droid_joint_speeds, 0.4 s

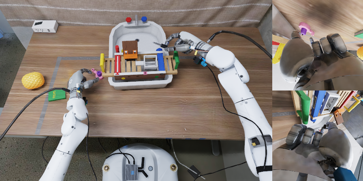R joints -20 -35 -27 -77 3 -10 29, 716 -128 201, 4 77 -64, -97 19 16, 14, tips -45 -150 231, -44 -170 231, -20 -142 134, 1 -143 131, 21 -149 123. L joints 52 23 17 -98 27 36 5, 654 238 51, 47 -42 -78, 66 75 -1, 43, tips -69 140 220, -68 193 221, -32 149 122, -11 150 120, 9 156 112. Camera 158 9 845, 46 1 -89, -1 -100 -1

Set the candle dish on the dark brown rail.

[0.00, 0.00, 0.00, 0.00, 0.00, 0.00, 0.00, 1.00, 0.000, 0.000, 0.000, 0.000, 0.000, 0.000, 0.000, 0.000, 0.000, 0.000, 0.000, 0.000, 0.000, 0.000, 0.000, -0.01, 0.00, 0.00, 0.01, 0.00, 0.00, 0.00, 0.52, 0.000, 0.000, 0.000, 0.000, 0.000, 0.000, 0.000, 0.000, 0.000, 0.000, 0.000, 0.000, 0.000, 0.000, 0.000]
